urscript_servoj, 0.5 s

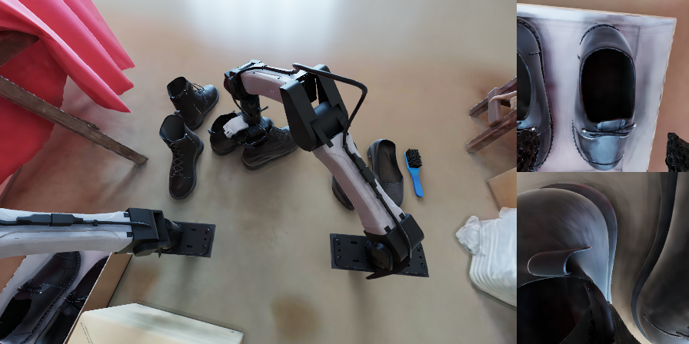R joints 41 156 131 -68 -1 -83, 372 79 91, -4 -3 -100, 83 56 -5, 7. L joints 119 118 85 -45 -2 -55, -211 624 185, -12 16 -98, 12 98 14, 82. Camera -78 -1 719, 44 8 -89, 9 -100 -4
servoj([0.7224, 2.7268, 2.2895, -1.1790, -0.0101, -1.4529]) # right
rq_move(236) # right
servoj([2.0733, 2.0651, 1.4751, -0.7807, -0.0308, -0.9624]) # left
rq_move(34) # left

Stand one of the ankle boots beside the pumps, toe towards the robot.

servoj([0.7214, 2.6428, 2.2569, -1.1797, 0.0081, -1.4617]) # right
rq_move(255) # right
rq_move(35) # left
